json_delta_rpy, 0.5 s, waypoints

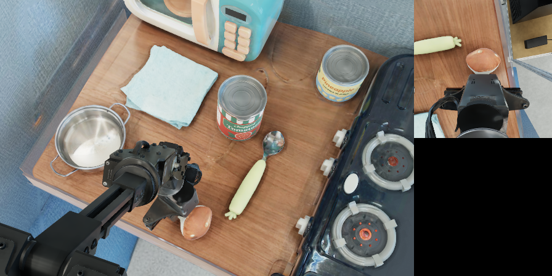R 240 33 20, -3 -10 -99, -98 19 1, 16. Camera 89 -99 770, 32 18 -93, 48 -88 0

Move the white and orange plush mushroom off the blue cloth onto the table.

{"arm": {"position": {"x": 0.7, "y": -0.3, "z": -0.3}, "rotation": {"roll": 0.1, "pitch": -0.3, "yaw": -0.1}, "grip": 0.65}}
